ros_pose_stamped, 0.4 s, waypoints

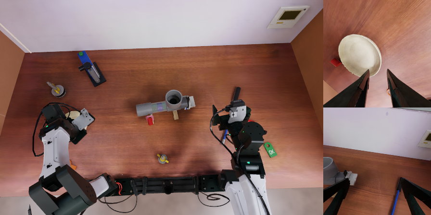R 290 -241 224, 95 10 -28, 13 -99 9, 91. L 247 398 85, 22 15 -96, -66 -71 -26, 35. Camera 37 15 903, 35 0 -94, -4 -100 -1
right_pose: {position: {x: 0.2897, y: -0.2414, z: 0.2237}, orientation: {x: -0.796, y: -0.081, z: -0.599, w: 0.001}}
right_gripper: {position: 0.0912}
left_pose: {position: {x: 0.2474, y: 0.3977, z: 0.0847}, orientation: {x: -0.920, y: 0.367, z: -0.077, w: 0.110}}
left_gripper: {position: 0.0350}

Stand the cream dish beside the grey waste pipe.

right_pose: {position: {x: 0.2897, y: -0.2414, z: 0.2236}, orientation: {x: -0.796, y: -0.080, z: -0.600, w: 0.001}}
left_pose: {position: {x: 0.2443, y: 0.4025, z: 0.0703}, orientation: {x: -0.917, y: 0.380, z: -0.049, w: 0.107}}
left_gripper: {position: 0.0338}
